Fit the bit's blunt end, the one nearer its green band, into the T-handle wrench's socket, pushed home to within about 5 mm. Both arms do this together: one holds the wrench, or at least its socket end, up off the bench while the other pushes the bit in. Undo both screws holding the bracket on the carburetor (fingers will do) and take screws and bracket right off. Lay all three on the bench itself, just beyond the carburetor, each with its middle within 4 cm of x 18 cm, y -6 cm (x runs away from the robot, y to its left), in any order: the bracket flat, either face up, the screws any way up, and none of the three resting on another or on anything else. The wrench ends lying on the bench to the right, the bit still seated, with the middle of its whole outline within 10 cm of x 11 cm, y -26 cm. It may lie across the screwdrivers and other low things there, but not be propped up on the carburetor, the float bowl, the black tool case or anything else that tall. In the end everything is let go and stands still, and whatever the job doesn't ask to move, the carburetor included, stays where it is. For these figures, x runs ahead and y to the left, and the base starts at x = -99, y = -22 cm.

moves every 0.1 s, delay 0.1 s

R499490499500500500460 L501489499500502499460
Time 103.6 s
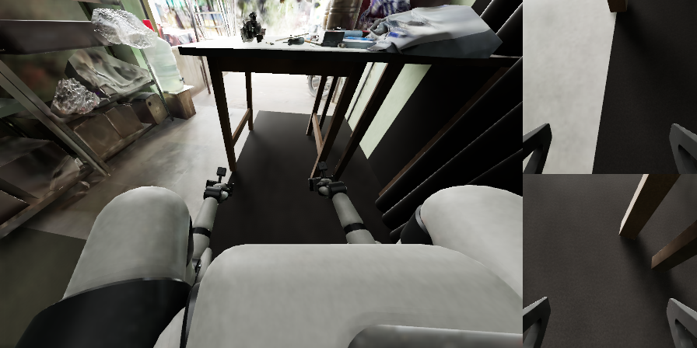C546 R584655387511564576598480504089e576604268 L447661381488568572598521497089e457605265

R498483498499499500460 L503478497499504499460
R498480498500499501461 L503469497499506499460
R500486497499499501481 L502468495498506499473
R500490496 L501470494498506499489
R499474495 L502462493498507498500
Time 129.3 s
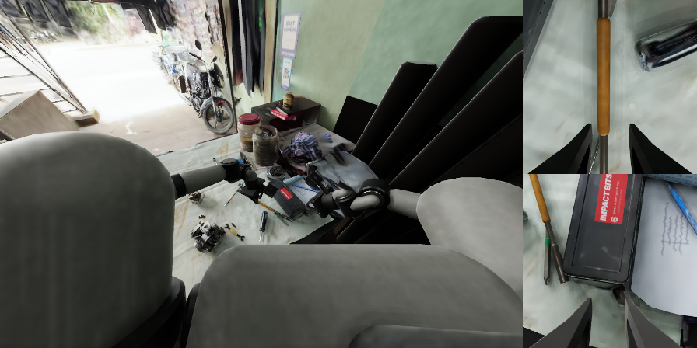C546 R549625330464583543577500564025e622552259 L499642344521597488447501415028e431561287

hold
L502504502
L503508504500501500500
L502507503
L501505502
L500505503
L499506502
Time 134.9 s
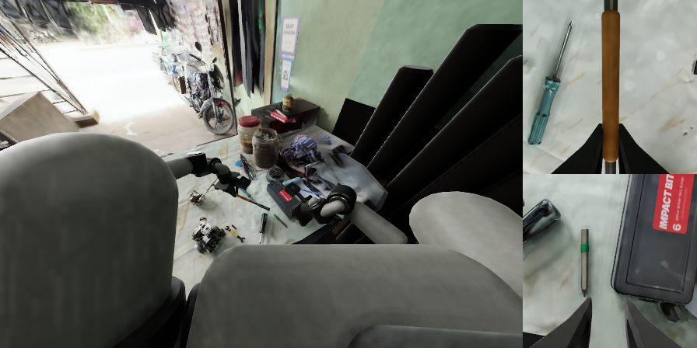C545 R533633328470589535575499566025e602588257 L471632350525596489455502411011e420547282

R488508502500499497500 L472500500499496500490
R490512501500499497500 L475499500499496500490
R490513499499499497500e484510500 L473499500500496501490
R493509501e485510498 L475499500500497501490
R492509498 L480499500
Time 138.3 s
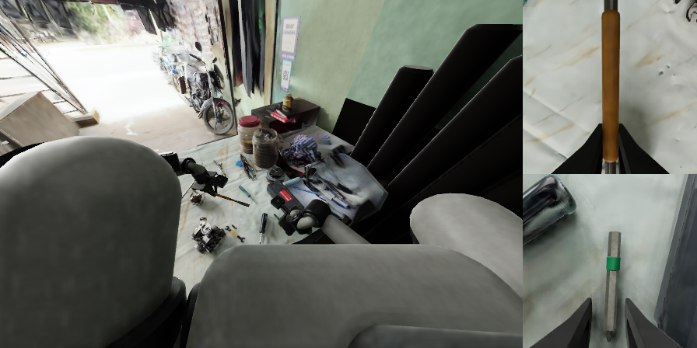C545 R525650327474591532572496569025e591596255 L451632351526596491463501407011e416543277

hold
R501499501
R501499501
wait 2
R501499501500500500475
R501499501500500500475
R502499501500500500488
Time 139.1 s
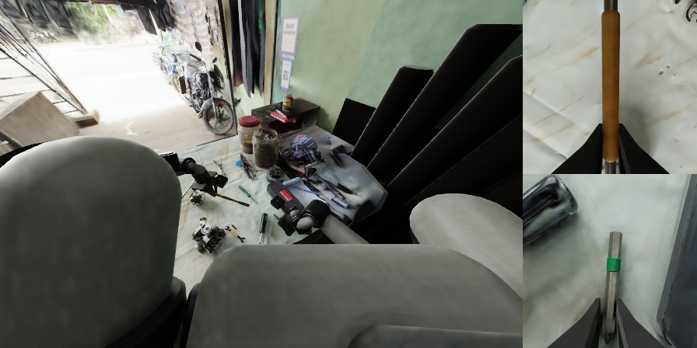C545 R525650327474591532572496569010e591596255 L451632351526596491463501407011e416543277

R502499500500500499493
R501499500500500500493
R501499500500500500493
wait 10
R497488499500497500493
R495477499500494500493
R492469500500490501493
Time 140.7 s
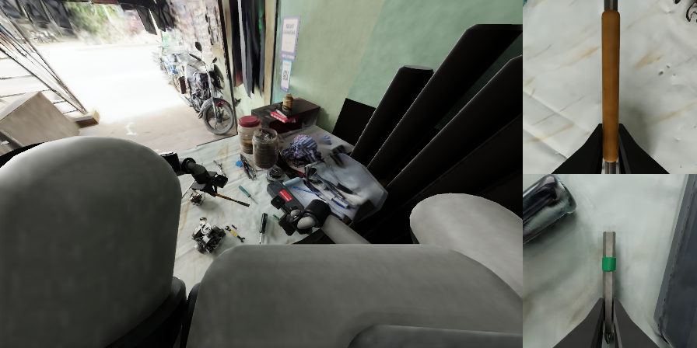C545 R525649327474591532571496570008e592595257 L451632351526596491463501407011e416543277

R489468500500488501493
R488473499499486500493
R485476499499484500493
R485480501499483500493
R484483503500483501493e512460539
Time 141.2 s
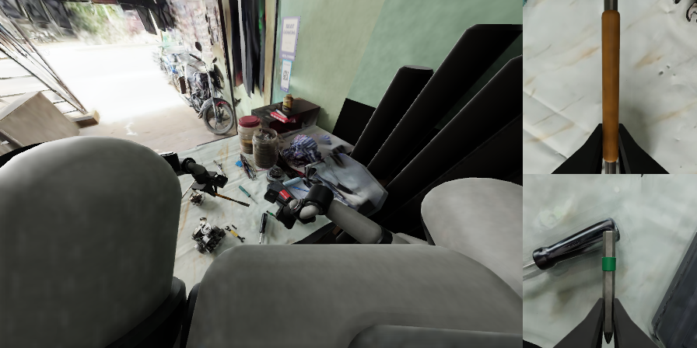C545 R518636326465591523552499586008e597586268 L451632351526596491463501407011e416543277

R484488505500486500493e506465534
R489489508502491499493
R488491506501493500493
R487493502500494501493
R490495504e495490513
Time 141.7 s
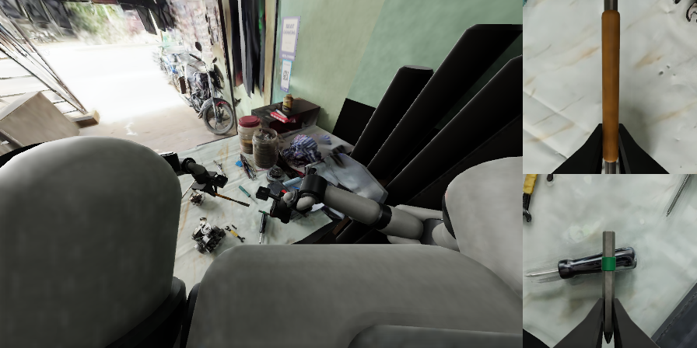C545 R511632326461591514534500594008e599574281 L451632351526596491463501407011e416543277

R491497505e495492511
R491497504
R490496504
R490497502
R493498502
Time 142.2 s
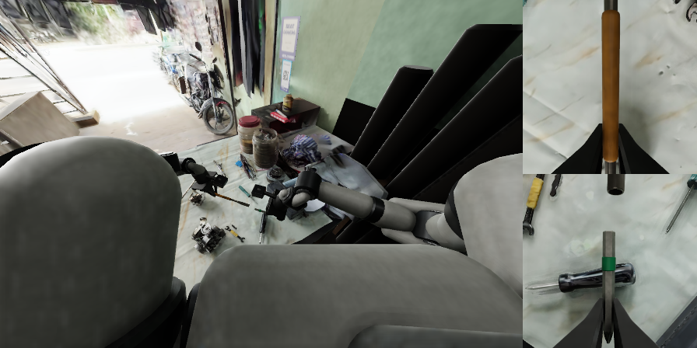C545 R507631328459590514532500595008e597573285 L451632351526596491463501407011e416543277

R497499501
Re499494504
Re500494504
R499498501
R499498501
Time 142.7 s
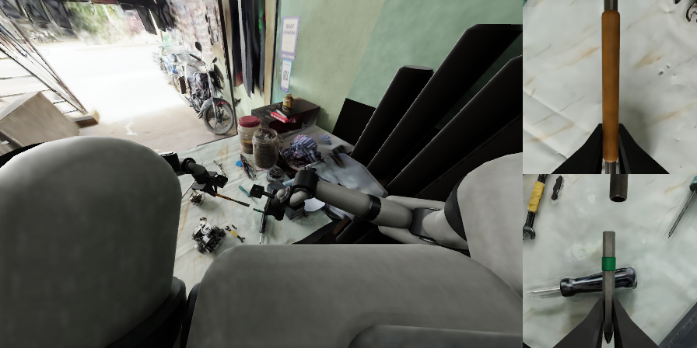C545 R506631328460591513532501595008e595572286 L451632351526596491463501407011e416543277

R499498501
R499498500
R499498500
hold
hold
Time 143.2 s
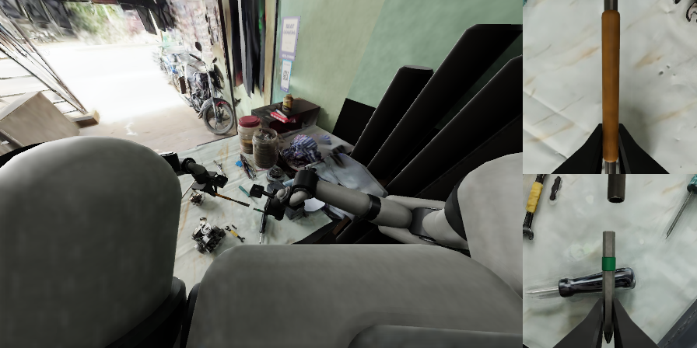C545 R506631328460591514532500595008e595572287 L451632351526596491463501407011e416543277

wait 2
R497498501
R495498503
R496498502
R497498503
R497497504
R498498503
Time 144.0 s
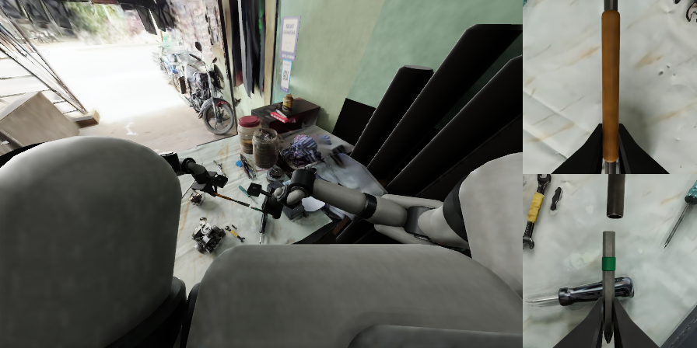C545 R504630330459590514532500595008e594573288 L451632351526596491463501407011e416543277

Re500494504
R502500500e501493503
R502498501
R502499501
R501499500
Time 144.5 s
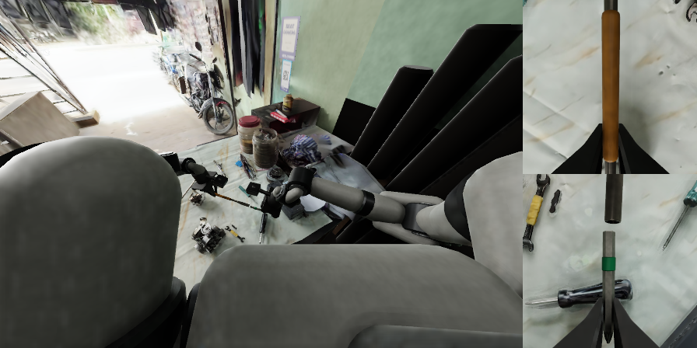C545 R503630330460591514532500595008e593572289 L451632351526596491463501407011e416543277

hold
R500499500
R500499501
R499499502
R499499502
R499499501
R498498501
R499498501
R499498501
R499498501
R499498500
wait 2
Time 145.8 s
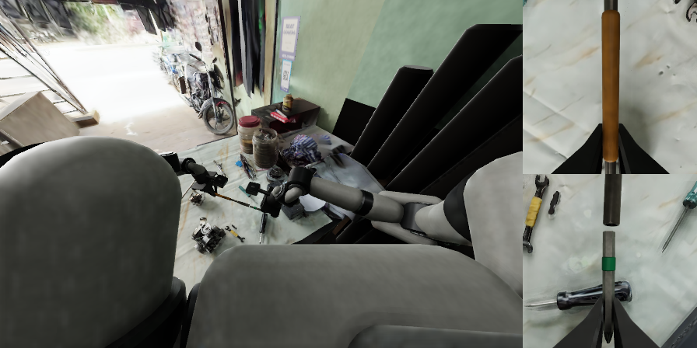C545 R503630331460591514532500595008e592572289 L451632351526596491463501407011e416543277

hold
R499499501
R497499501
R496499501
R496499502
R497499502
R496499502
R496499501
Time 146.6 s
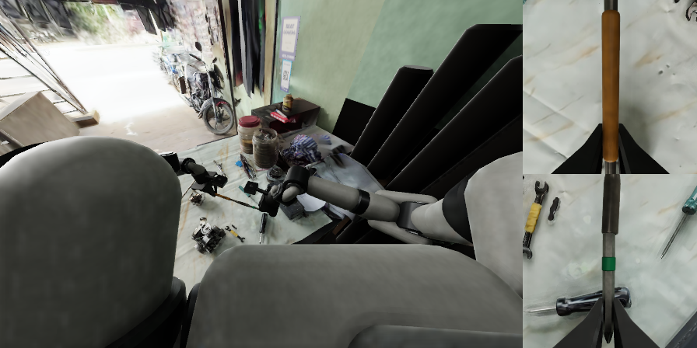C545 R501630331460590514532500595008e591572291 L450632351526596491463501407011e416543277

R496499501e498494505
R498499501e499493504
R499498501
hold
hold
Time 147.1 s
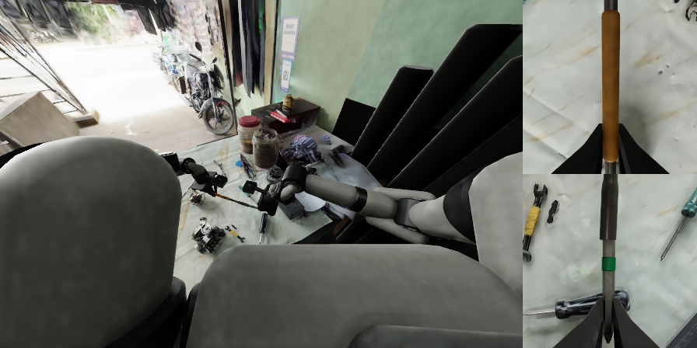C545 R500630332460591514532500595008e589571292 L450632350526596491464501407011e416543277

R497499501
R494499502
R493499503
R493499503
R493498503
R493497504
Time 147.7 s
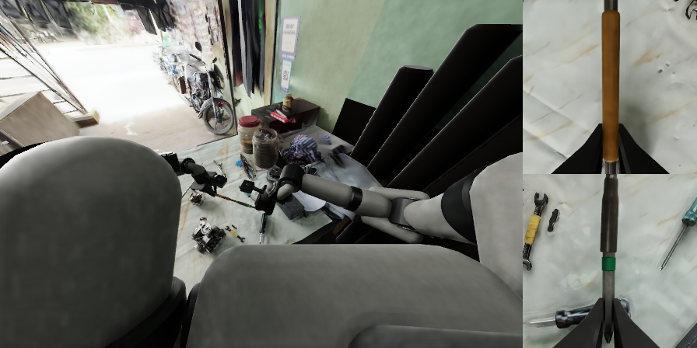C545 R497630333460591513532500595008e587572293 L450633351526596491464501407011e416543277

R495497502
R497498501e499495503 L502498500
R498498501e500494503 L503499500
R498497502 L503499500
R499498502 L502499500
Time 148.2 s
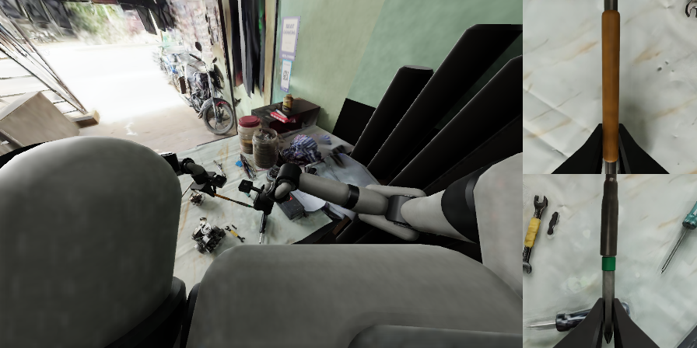C545 R497630333461591513532500595008e586571294 L449633350526596491464500407011e416543277

R499498502 L502498500
R498498501 L502499500
R499498501 L502499500
R499498501 L502499500
R499498501 L502498500
R499498500 L502498500
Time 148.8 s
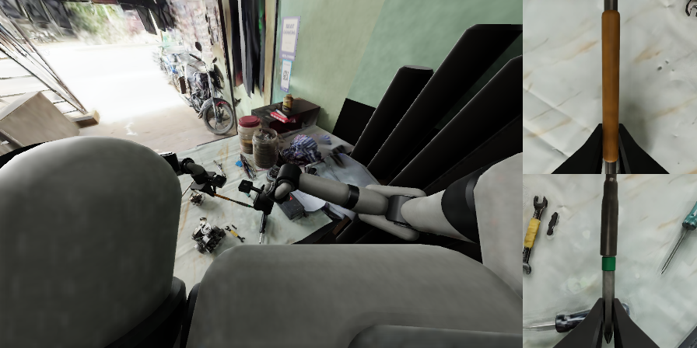C545 R496631333461591513532500595008e586571294 L449633351525596491464500407011e416543277

R499498500 L502499500
L502499500
L502498500
L502498500
L502499500
R500499500500500500519 L502499500
R499499499500500500519 L502498500
R500499500500500500515
R504501499 L491501500500498502490
R504502498 L490501500500497502490
R503501498 L491500500500498502490
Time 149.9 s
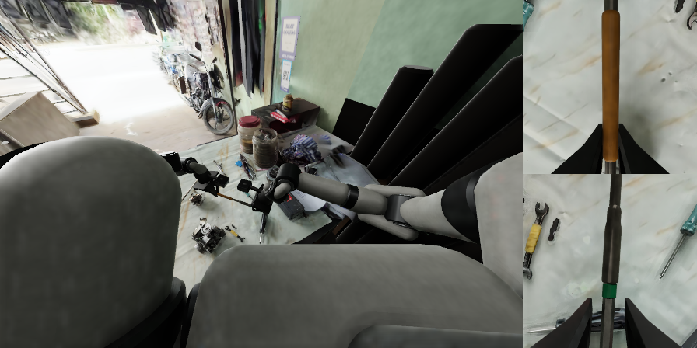C545 R495630333459590514532499595025e586571294 L453632351527596491462502407011e416543278

R502500499 L492500500
R509492497 L495500500
R516484494
R515484491502493503500
R512490490504486506500
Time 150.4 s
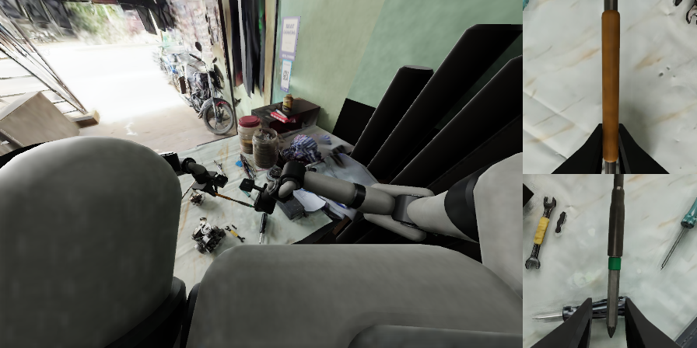C545 R498626332458590513530500595025e590569293 L451632350526596491464501407011e416543277

R508496488503483507500
R506497492504484507500
R502498492505484508500 L506501501499507501490
R502500489504484508500 L513504501498514502490
R502500489503484507500 L523505500497519502490
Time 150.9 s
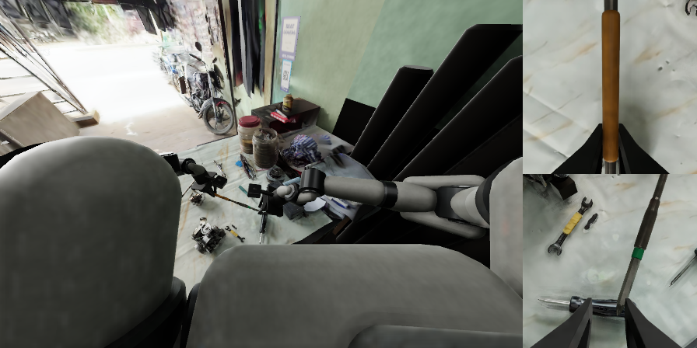C545 R499624326442581505502495600025e601556290 L450634350523597489460499409011e417544278

R502500490504484507500 L527501504497520501490
R502501491504484507500 L524499506498519501490
R503503488503483507500 L521500506498518502490
R502503488503483508500 L521501504497519502490
R502503488503483507500 L523501504497519501490
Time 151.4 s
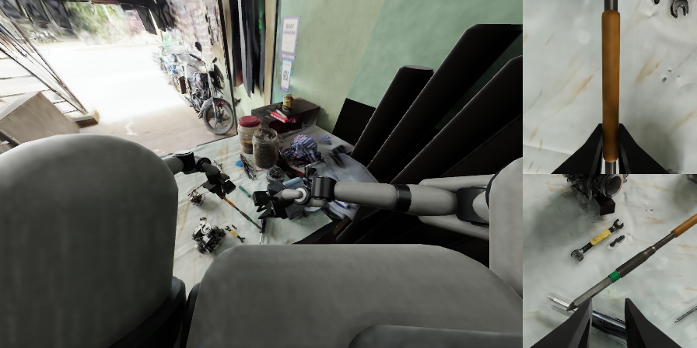C545 R499623321431572492474486596025e605553287 L459637350514596478433493426011e423551286

R501504487503484507500 L523500505498519501490
R501503487503484508500 L522501505498519502490
R501502488503484508500 L520507505498517502490
R501502490503485506500 L518510504499513501490e524502520
R500502492502489504500 L513508503499509501490e519496516
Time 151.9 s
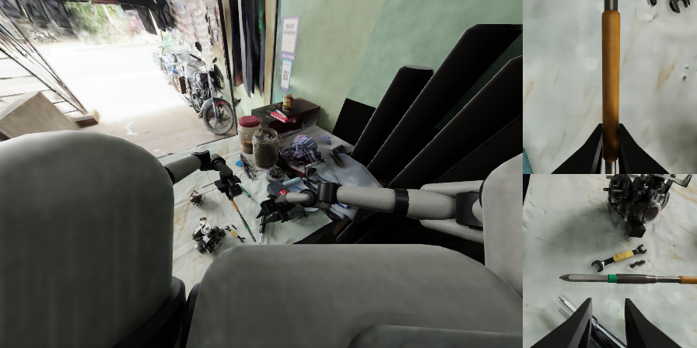C545 R499624315426562475451475584025e605555285 L467642351503596471415487450011e433557294

R498500493502491504500 L508505505500505500490
R498500492502490505500 L507504506
R499501493502491504500 L506505504
R499502494501493503500 L506506501
R499501495501495502500 L507504500e506496504
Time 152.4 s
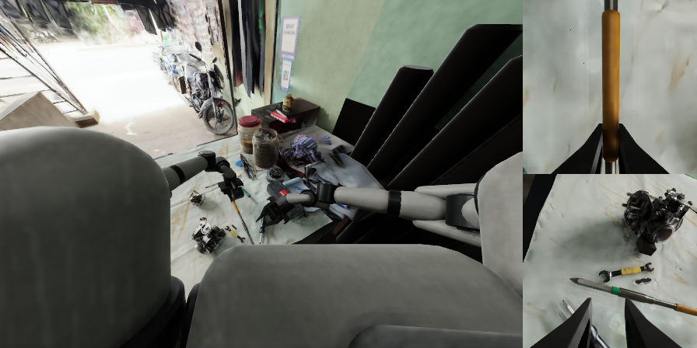C545 R499625312425557466441468575025e604558286 L468647352500595470412485454011e438557298

R500501497501497500500 L506503501e506495505
R500500498 L505501503
L507501504
L507501504
L506501502
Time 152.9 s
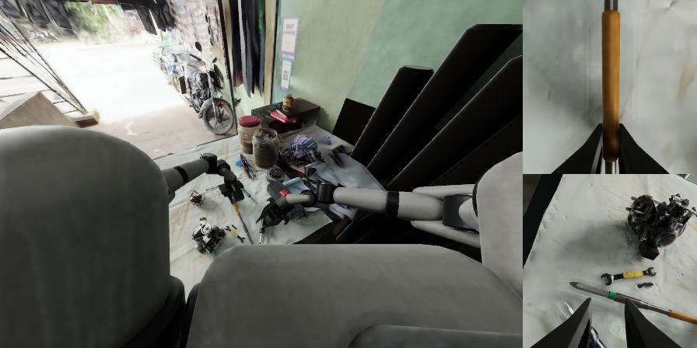C545 R499625311426557464440467573025e603558286 L468650352500595470412485454011e440558299

L506499501
L506498500
L506498501
L505498501
L506498501
L504498500
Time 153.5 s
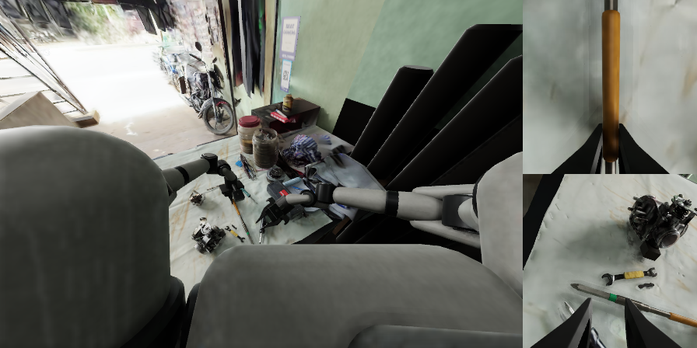C545 R499625311426557464439467572025e603559286 L468650352500595470412486455011e441558299

L502498500
hold
hold
R500499500500500500524 L500499500500500500514
R500499500500500500524 L500499500500500500507
R500499500500500500514 L500499500500500500505
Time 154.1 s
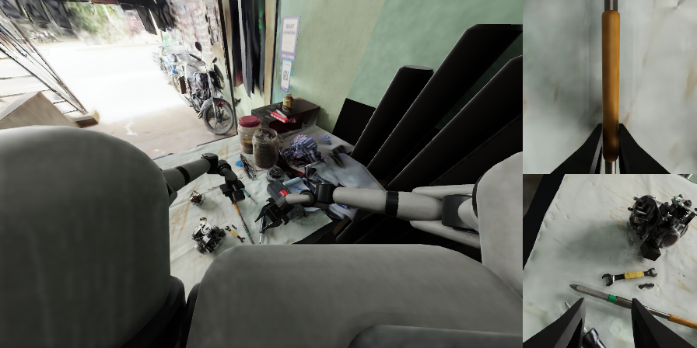C545 R499625311426557464439467572041e603559286 L469650352500595470412486455015e441558299

hold
hold
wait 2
L500484499
L499470498501500499500
R493498504500497502500 L489463495503499500500
